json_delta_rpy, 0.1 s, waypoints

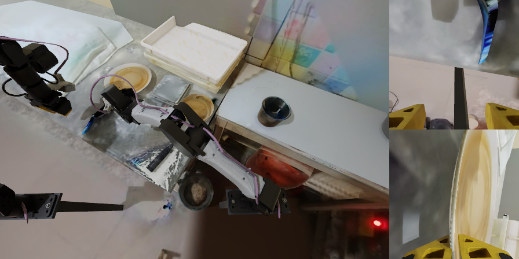R 465 120 38, 84 29 -46, 46 7 89, 3. L 315 322 120, -15 5 -99, -29 -96 -1, 47. Camera -21 -177 615, 46 -1 -89, -2 -100 0

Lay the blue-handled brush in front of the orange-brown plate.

{"right": {"position": {"x": -0.8, "y": 1.1, "z": -4.7}, "rotation": {"roll": 0.1, "pitch": -0.4, "yaw": 0.0}, "grip": 0.00}, "left": {"position": {"x": -0.4, "y": 0.1, "z": 0.4}, "rotation": {"roll": -0.1, "pitch": -0.1, "yaw": 0.0}, "grip": 0.51}}
